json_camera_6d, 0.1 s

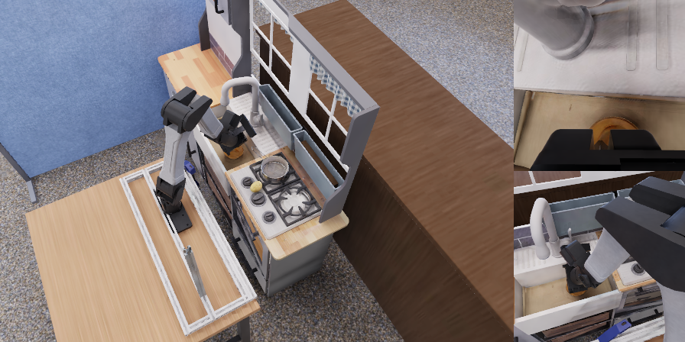R -111 -90 1631, 28 6 96, 52 83 -20, 0. Camera 1209, 0 -56 -83
{"arm": {"position": [-0.111, -0.090, 1.631], "rotation": [0.811, -0.552, -0.195, 0.517, 0.831, -0.204], "gripper": 0.000}}

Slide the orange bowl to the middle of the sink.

{"arm": {"position": [-0.117, -0.101, 1.639], "rotation": [0.816, -0.538, -0.211, 0.519, 0.843, -0.141], "gripper": 0.000}}
